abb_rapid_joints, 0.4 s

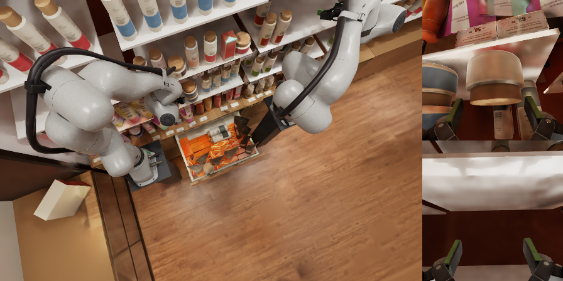R joints -55 -75 -17 -173 41 122 102, 246 -680 393, 85 0 -53, -1 100 -1, 91. L joints -81 1 22 -160 114 148 28, 266 166 68, 67 -15 -73, 22 97 1, 90. Camera -318 148 1120, 23 -9 -97, -38 -92 -1
T_ROB_R: MoveAbsJ [-55.4,-75.2,-16.6,-172.9,40.9,121.7,102.2], vmax, fine, tool0;
T_ROB_R: g_MoveTo 90.8;
T_ROB_L: MoveAbsJ [-80.8,0.7,22.3,-160.4,114.0,147.7,27.5], vmax, fine, tool0;
T_ROB_L: g_MoveTo 90.3;

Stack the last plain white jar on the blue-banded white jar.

T_ROB_L: MoveAbsJ [-82.9,-8.7,19.2,-165.4,101.5,143.7,37.1], vmax, fine, tool0;
T_ROB_L: g_MoveTo 90.7;
